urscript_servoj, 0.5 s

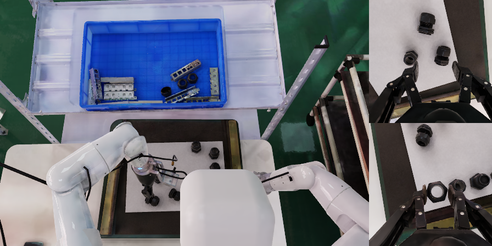R joints 82 -42 -82 81 -78 -51 34, 365 -107 153, 8 53 -84, 97 -22 -4, 36. L joints -105 68 96 -70 89 78 -33, 373 141 170, -7 -10 -99, -96 27 4, 61. Camera 69 30 1441, 41 0 -91, 0 -100 0
servoj([1.4347, -0.7318, -1.4317, 1.4115, -1.3578, -0.8905, 0.5905]) # right
rq_move(157) # right
servoj([-1.8354, 1.1796, 1.6726, -1.2134, 1.5465, 1.3587, -0.5792]) # left
rq_move(91) # left

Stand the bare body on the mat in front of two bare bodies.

servoj([1.3388, -0.7583, -1.4357, 1.3581, -1.3788, -0.7990, 0.5193]) # right
rq_move(255) # right
servoj([-1.8223, 1.2273, 1.7568, -1.3342, 1.6524, 1.3759, -0.6229]) # left
rq_move(88) # left
